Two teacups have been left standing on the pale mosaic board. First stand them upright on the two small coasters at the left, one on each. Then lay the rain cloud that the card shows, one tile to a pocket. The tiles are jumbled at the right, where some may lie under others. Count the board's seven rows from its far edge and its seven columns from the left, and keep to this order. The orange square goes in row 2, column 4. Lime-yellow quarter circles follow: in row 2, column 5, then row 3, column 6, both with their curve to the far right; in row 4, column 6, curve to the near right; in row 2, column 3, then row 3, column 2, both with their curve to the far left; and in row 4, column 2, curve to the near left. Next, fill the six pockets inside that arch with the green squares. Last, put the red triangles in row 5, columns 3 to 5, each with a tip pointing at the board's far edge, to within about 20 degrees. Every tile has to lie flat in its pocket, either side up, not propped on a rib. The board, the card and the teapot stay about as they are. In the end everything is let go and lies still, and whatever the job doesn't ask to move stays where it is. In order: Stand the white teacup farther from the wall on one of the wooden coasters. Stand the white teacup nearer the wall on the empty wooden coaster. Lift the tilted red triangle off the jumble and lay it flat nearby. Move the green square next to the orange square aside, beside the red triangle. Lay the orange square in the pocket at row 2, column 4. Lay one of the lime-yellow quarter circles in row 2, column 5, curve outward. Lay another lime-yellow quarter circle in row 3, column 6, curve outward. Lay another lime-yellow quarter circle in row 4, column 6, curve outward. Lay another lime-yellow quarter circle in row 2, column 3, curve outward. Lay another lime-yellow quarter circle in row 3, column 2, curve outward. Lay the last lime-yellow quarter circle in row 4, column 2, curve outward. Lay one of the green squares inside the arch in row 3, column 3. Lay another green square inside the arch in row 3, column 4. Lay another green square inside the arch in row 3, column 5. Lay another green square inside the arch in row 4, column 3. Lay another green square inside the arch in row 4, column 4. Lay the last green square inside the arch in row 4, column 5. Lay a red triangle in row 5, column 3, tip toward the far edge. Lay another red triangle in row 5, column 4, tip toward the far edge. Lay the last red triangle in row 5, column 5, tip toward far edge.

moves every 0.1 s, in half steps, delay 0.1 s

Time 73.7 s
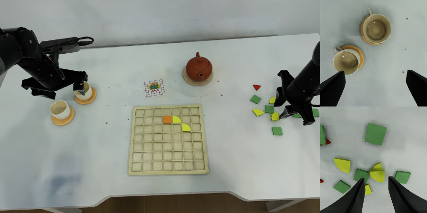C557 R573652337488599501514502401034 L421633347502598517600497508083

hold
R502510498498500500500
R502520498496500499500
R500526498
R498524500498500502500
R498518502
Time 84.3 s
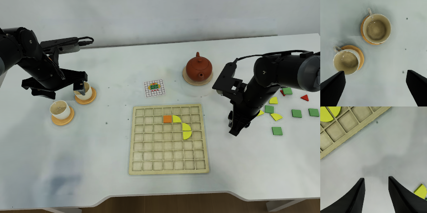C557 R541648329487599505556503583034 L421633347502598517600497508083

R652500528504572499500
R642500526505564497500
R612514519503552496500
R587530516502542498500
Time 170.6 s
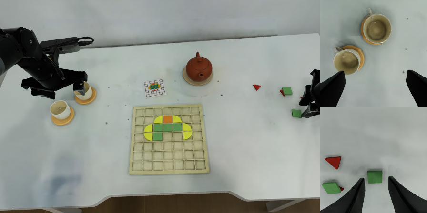C557 R591654338486599503486501401034 L421632347501598517600497508083

hold
hold
hold
R498510502
R498520502500500502500
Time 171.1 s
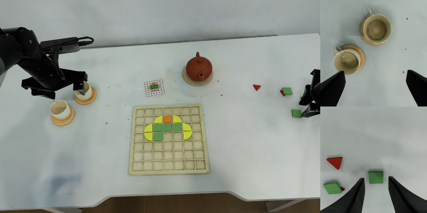C557 R592654339487599504485502401034 L421632347501598517600497508083

R498526502
R496526501497498504500
R496520499
R496516499
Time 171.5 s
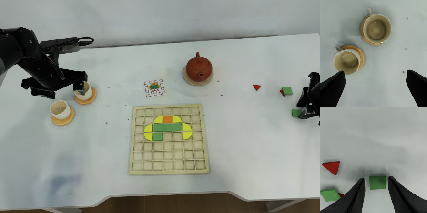C557 R591658339486599503484501401034 L421632347501598517600497508083

R498508502
hold
hold
hold
R498500500502498500478
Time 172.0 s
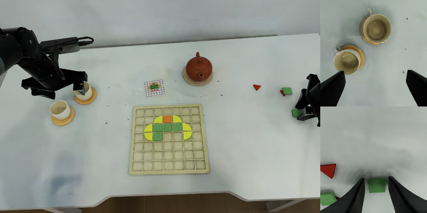C557 R591659339485599502485500401034 L421632347501598517600497508083

R500500500500500500478
R498502500500500500488
R498500498500500502489
R498500498500500502489
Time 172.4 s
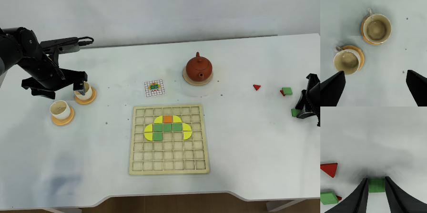C557 R591659339485599503485501401024 L421632347501598517600497508083

R498500498500500500489
R501480494498500500490
R504458493496502499490
R464444488497480495490
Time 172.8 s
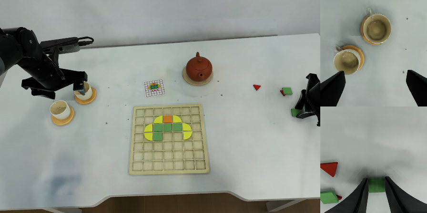C557 R591658340484599503485501401024 L421632347501598517600497508083

R422436482496458491490
R382454479497438487490
R359474472495428485490
R354488467495424485490
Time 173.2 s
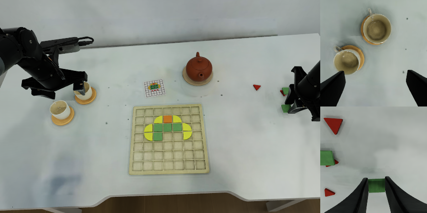C557 R577650339488599500507501400024 L421632347501598517600497508083

R354490465497422483490
R356490468499422484490
R358492468499422484490
R359490472504422482490
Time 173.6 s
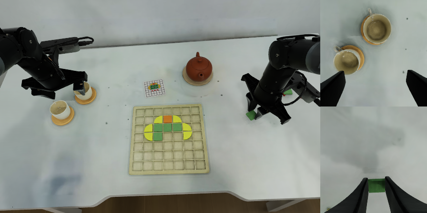C557 R551650334497600497549499413024 L421632347501598517600497508083

R358492476506422483490
R357492478508424483490
R359492479507424485490
R361492481509424486490
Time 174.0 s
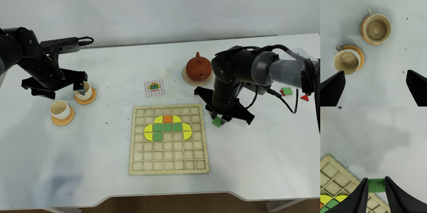C557 R525649331504600501581497442024 L421632347501598517600497508083

R361492481511424486490
R375494484511432488490
R389496485510438490490
R420510491508452491490
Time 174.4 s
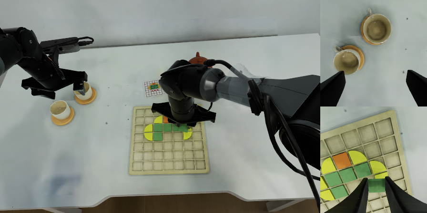C557 R501650327506599509598496479024 L421632347501598517600497508083

R444522496508464493490
R473524501505480495490
R489520504505490497490
R496506507504496499490
